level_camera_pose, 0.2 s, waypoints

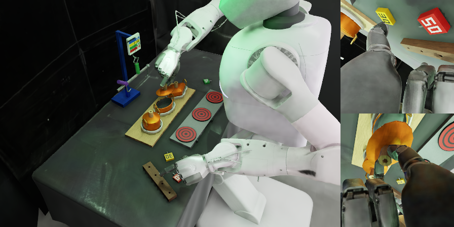R -34 711 956, -22 97 7, 70 10 71, 17, tips -42 -83 196, -40 -108 195, -24 -79 95, -4 -82 90, 15 -87 80. L 6 825 583, -38 83 42, -74 0 -68, 88, tips -59 49 197, -59 154 196, -25 78 98, -4 80 93, 15 85 83. Camera 870, -1 68 73, 100 2 0
R491678489478597507570510571017t500500500i500500500m500500500r500500500l500500500 L502706396462583542426500432088t500500500i500500500m500500500r500500500l500500500

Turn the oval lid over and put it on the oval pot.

R490685488481597517572502569000 L502706396462583542426500432090
